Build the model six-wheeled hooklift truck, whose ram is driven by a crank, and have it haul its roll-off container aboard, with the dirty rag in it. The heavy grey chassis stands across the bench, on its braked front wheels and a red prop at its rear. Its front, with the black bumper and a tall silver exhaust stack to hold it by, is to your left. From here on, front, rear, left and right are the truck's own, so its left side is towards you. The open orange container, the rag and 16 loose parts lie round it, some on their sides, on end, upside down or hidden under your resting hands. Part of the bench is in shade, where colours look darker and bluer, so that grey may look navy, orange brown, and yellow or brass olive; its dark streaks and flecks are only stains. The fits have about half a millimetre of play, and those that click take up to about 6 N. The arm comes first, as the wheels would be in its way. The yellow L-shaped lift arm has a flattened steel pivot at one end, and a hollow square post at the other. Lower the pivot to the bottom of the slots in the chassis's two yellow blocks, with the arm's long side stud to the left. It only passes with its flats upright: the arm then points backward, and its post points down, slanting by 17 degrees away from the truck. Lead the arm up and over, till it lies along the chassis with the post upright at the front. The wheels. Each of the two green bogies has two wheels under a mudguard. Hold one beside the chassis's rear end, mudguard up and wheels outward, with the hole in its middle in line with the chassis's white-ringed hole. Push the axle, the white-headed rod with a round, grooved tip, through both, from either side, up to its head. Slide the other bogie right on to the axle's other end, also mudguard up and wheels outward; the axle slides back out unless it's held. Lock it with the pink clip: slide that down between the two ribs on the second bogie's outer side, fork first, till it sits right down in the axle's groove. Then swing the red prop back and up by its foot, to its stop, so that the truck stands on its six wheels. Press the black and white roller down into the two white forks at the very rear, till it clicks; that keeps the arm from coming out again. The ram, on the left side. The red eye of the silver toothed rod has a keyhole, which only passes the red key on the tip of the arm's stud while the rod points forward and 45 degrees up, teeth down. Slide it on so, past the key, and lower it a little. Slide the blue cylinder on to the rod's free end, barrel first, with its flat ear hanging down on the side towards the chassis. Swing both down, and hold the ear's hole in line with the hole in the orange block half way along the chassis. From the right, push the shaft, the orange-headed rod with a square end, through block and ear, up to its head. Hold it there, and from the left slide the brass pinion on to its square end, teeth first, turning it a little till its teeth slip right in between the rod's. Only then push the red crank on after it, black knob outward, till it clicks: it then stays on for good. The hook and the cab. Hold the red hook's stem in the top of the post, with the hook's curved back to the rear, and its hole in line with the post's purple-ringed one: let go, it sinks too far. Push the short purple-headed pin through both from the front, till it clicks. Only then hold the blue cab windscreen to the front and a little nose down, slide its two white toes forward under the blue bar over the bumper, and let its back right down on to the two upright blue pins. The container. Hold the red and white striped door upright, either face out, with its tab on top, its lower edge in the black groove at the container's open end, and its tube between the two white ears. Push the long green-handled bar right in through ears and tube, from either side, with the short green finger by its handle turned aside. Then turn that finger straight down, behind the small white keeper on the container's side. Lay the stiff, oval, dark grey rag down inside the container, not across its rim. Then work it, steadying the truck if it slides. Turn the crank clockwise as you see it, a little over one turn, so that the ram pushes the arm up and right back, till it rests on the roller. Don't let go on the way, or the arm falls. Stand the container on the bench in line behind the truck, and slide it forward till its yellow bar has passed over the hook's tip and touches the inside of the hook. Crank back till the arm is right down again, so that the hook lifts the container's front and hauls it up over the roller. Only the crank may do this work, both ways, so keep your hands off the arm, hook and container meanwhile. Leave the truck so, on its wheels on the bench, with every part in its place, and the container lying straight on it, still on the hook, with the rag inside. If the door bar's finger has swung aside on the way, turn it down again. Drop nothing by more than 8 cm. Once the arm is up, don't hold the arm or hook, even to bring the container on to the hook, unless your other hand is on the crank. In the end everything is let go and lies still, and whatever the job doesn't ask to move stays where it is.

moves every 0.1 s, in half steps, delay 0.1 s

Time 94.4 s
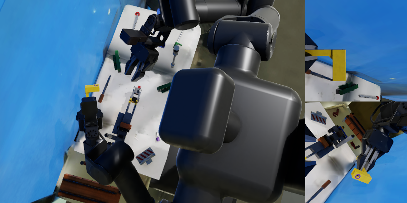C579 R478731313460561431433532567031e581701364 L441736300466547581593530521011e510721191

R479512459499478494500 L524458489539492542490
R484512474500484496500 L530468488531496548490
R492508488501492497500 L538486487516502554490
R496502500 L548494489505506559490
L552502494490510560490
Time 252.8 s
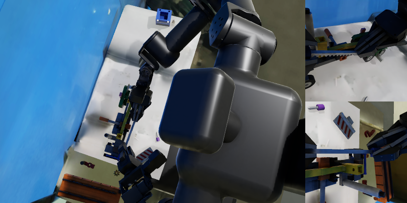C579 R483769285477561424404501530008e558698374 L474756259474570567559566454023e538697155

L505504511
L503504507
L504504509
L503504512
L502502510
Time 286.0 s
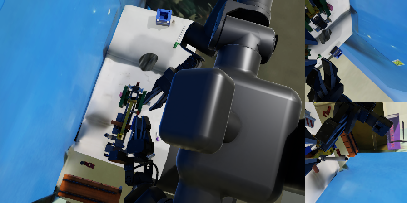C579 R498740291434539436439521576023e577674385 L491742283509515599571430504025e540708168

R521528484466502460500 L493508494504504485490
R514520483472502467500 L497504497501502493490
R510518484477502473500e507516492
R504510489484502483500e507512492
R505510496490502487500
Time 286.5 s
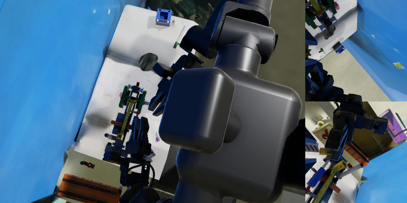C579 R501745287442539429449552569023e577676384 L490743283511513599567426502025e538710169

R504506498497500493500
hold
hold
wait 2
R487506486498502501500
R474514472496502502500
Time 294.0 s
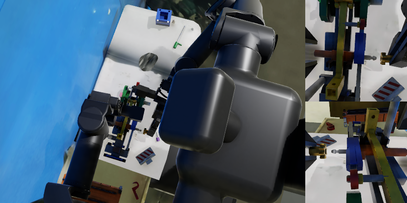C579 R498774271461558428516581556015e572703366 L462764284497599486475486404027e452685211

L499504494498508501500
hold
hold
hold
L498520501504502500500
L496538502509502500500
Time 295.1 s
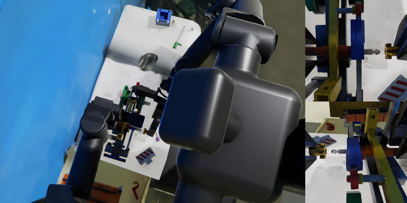C579 R498774271461558428516581556015e572703366 L461773283496599490471489405027e453687210

L503510501
L504506500499500498472
L504502498499500498472
L503500501500502500485
L502502499500502500485
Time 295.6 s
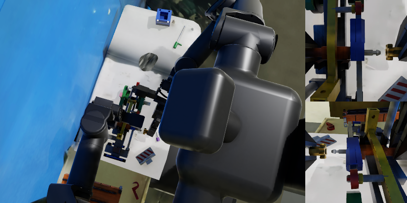C579 R498774271461558428516581556015e572703366 L461774283496599490471489405015e453687210

L502502499500502500485
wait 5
R497500499504502498490
R495502498507502497490
R492498497
R491496500
R492498502
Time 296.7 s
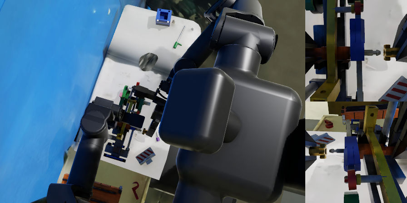C579 R496774270461560430518579558015e571704366 L461774283496599490471489405015e453687210

hold
hold
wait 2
R501502502498500501490
R501504502495500503490
R497504503
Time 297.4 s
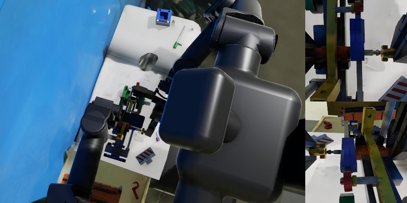C579 R496774271461558429517581557015e570704366 L461774283496599490471489405015e453687210

R495504504
R493500503
R492498502
R492498502
R492500502
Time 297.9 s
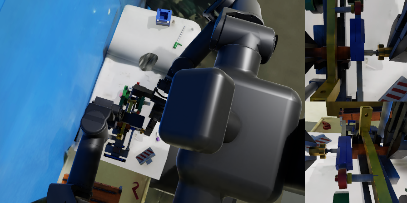C579 R494775271461558429517581557015e570704366 L461774283496599490471489405015e453687210

R491500504
R493500503
R493500503
R491500504
R488500503
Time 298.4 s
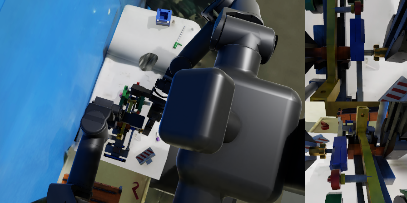C579 R493774272461558429517581556015e569705366 L461774283496599490471489405015e453687210

R491500504
R493500503
R491500504
R488500503
R491500504
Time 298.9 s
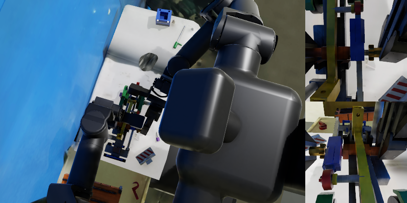C579 R491775272461558429517581557015e568705366 L461774283496599490471489405015e453687210

R491500504
R488500503
R486500504
R486500504
R489500505
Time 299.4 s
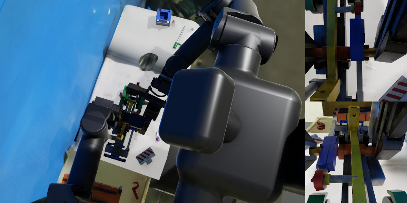C579 R489775273461558429517581557015e566705366 L461774283496599490471489405015e453687210

R491500504
R489500505
R491500504
R491500504
R489500505
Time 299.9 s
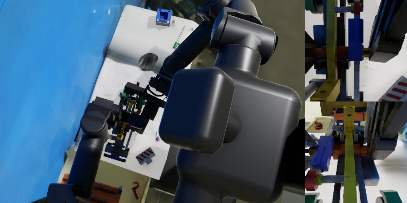C579 R487775273461558429517581557015e565706365 L461775283496599490471489405015e453687210

R489500505
R491500504
R495500503
R495500503
R495500503
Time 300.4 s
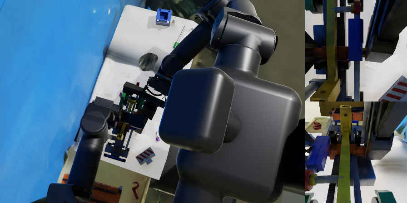C579 R486775274461558429517581557015e564706365 L461775283496599490471489405015e453687210

R495500503
R495500503
R495500503
R495500503
R495500503
R495500503500502500514 L502500499499498498514
R495500503500502500514 L502500499499498498514
R496500502500502500511 L500500500500500500511
L495496504
L495496504
L495496504
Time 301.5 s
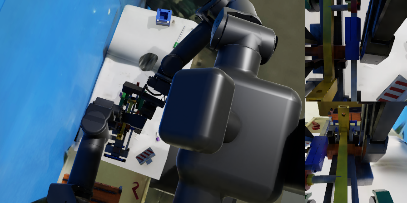C579 R485774274460558429518581556027e565705366 L462775282497599489470488405027e453687210

L495496504
R506498504 L494490505
R511492506 L494484505
R517482518 L495468504
R518474529 L496454506
R516470535499500512500 L492458512507490506500
R515466533497502521500 L488468512510480508500
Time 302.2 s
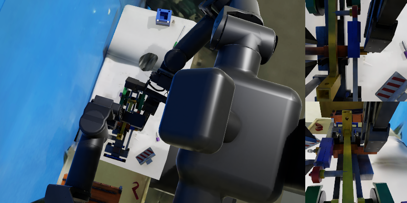C579 R488769279458556429515582556027e569700370 L461768283495599491473490404027e453686208

R521456541497502532500 L482466508513468509500
R522442547500502542500 L475458512518460511500
R521436550505498544500 L453450508527460505500
R519432546508492542500 L437448502531462497500
R513440538511490533500 L430470464515488489500
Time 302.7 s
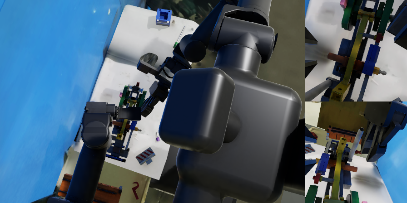C579 R491754292441538429483580557027e577687378 L452757285491599507506508400027e453685199

R510452531514488525500e510452522 L440494431497518484500
R505466520510490517500 L443514410483526488500
R505476515507492510500 L456524406476530491500
R504488505503494505500 L474536400472530493500
R501494502 L476538401473526495500
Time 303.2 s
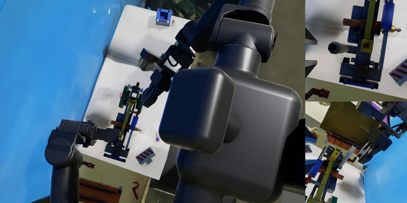C579 R492746297441535428468572561027e579678383 L443762263504600493481494402027e452678190

L481540407477522493500
L483538415480518494500
L487532433484514494500
L492528449489510494500
L494522468492506497500e505514502
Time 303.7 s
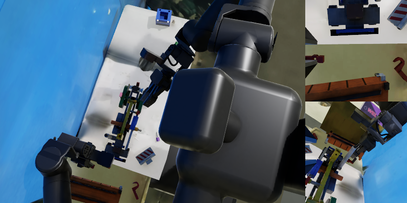C579 R492746297441535427468572561027e579677383 L440771243508597475464480409027e452678190

L498516477495504498500e506514499
L501508493
hold
L497498503
L497498503
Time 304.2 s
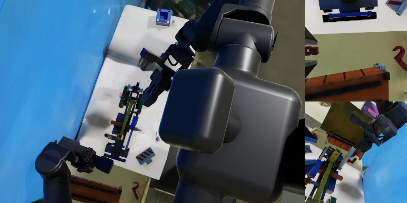C579 R492746297441535427468572561027e579677383 L440773240508596473462478410027e453680190

L497498503
L497498503
L497498503
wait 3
L501520497
L502538495
L507540490
L508534490
L505524491
L506518493
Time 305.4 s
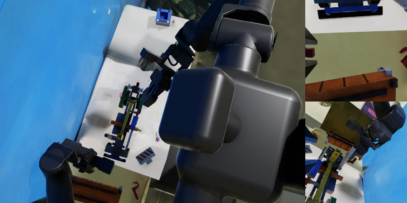C579 R492746297441535427468572561027e579677383 L440781239508596473462478410027e453682192

L504512494
L505510496
L501506497498500501472
L502502499498500501472
L502502499500500500484
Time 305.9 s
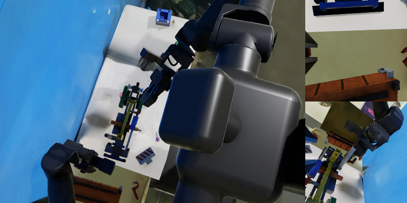C579 R492746297441535427468572561027e579677383 L440783238508596473462478410016e454683192

L504502498500500500484
L504502498500500500484
L503492497
L501482497
L499456498
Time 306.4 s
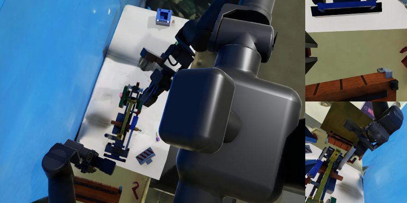C579 R492746297441535427468572561027e579677383 L441780238508596473462478410016e454682190

L497436499
L496458500
L496488502
hold
hold
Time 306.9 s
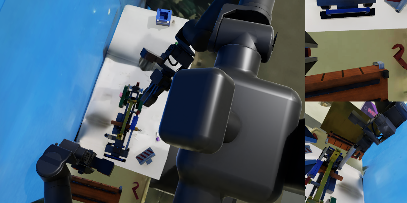C579 R492746297442535427466572561027e578677383 L441773238506596472461477411016e452678189

R494496505506492508500 L496484506496510506490
R487490510512484516500 L491470513493524510490
R476486520521476526500 L490452531494540511490
R472482526525470535500 L492440539493550514490
R464478532529466539500 L498426558501560513490
R463478535533462542500 L506418570508566507490
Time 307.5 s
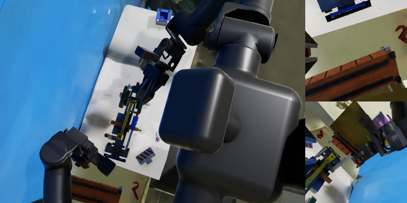C579 R487741301453535419431543558027e574676385 L439759248485595472430469435016e449673194

R459474536532460545500 L514414579520566504490
R459476534531460543500 L523412584527564501490
R455474532531460543500 L538420586533556500490
R452474531532460545500 L550428594538552502490
R453478526528464542500 L565450593536544512490
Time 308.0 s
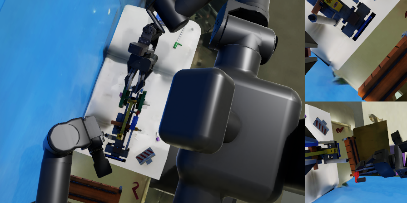C579 R478735309471545415405496530027e568678385 L448739270475596510406478472016e447669199

R454480519527468538500e473536488 L574472594533538520490
R461490507521474532500e475538485 L580498588525536521490
R467496495514480526500 L574512580521532526490
R479504492510486517500 L563520566517528523490
R490504492507490510500 L553524553513526518490
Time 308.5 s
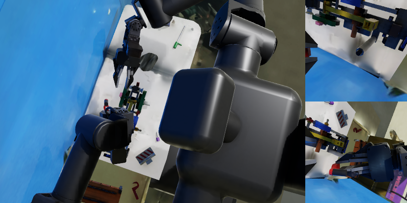C579 R471733309477552418405470508027e563684383 L463739290462585537408462492016e448675205

R496504495504496505500 L534518535507518515490
L528514522504514509490
L514506511503508505490
L510504502
hold
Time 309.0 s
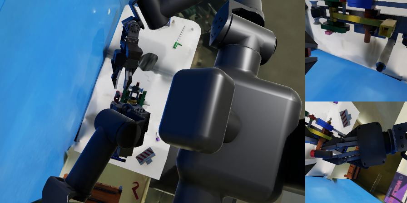C579 R471734309477553418405468505027e561686382 L467742296459580544411455499016e450680211

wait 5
R493512485497502495500
R487522473497504488500
R488522470498502492500
R491518476
R494514483
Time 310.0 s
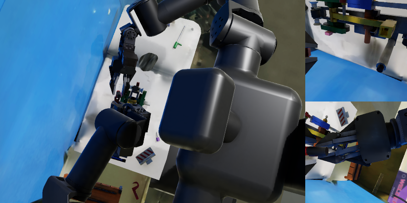C579 R468738302478553418404472507027e558690380 L468742296459580544411455499016e450680211

R497510488
R497506495
R498506496
R497504499500502500473
R498502501500502500473
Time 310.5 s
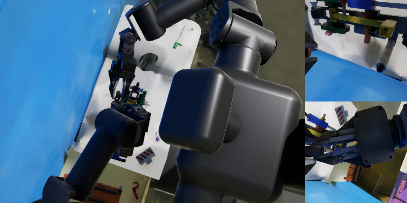C579 R468739301478553418404472508019e557692379 L467742296459580544411455499016e450680211

R501502502500500500482
R501502502500500500482
R501502502500500500482
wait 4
L500500500500500500514
L500500500500500500514
L500500500500500500511
hold
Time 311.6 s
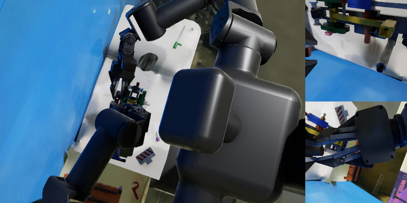C579 R468739301478553418404472508019e558692379 L468742296459580544411455499027e450680211

hold
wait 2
L503496497
L506490493
L511474486
L514458478
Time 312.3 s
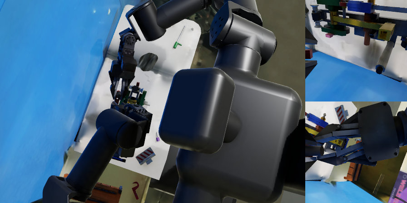C579 R468739301478553418404472508019e558691379 L470740294460580544411455500028e450680211

R515494513 L510462480499490494500
R529488524 L503476483497480488500
R554488530503492512490 L488500484493470481500
R573492530506484523490 L476522482491462476500
R592514513513474534490 L468538484489452472500
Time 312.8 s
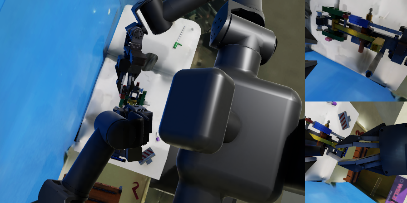C579 R480738307478553419409459498019e565684382 L471738288466589530406471480028e449679209

R602530493517468541490 L470546487488446468500
R594546465515466542490 L469548490486444469500
R581556447515466542490 L469548490485444472500
R560560429515466542490 L472550491486444474500
R545562420515468542490e513564461 L475552494484444474500e504510509
